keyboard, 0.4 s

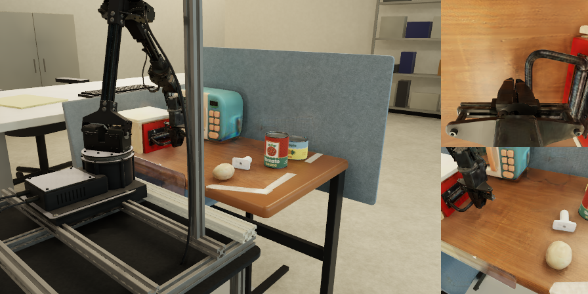R -122 288 993, 0 100 1, -74 0 68, 0. Camera 321, 0 29 96, 100 0 0

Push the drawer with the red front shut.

> d1 w1
